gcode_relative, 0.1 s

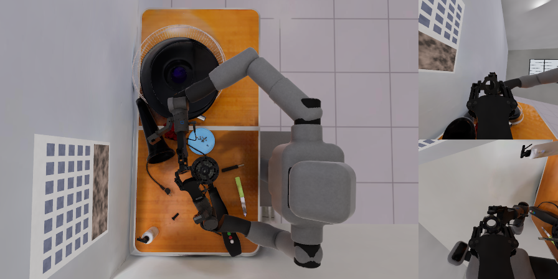R 421 -34 304, -11 97 20, -13 18 -97, 49. L 418 -18 307, 38 -76 53, -92 -39 11, 53. Camera 323 -89 1407, 0 -5 -100, -100 -2 0

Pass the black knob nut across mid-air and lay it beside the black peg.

T1 G91 G1 X0.0 Y0.0 Z0.0 A0.0 B0.0 C0.0 S12.4
T2 G91 G1 X0.0 Y0.0 Z0.0 A0.0 B0.0 C0.0 S11.8
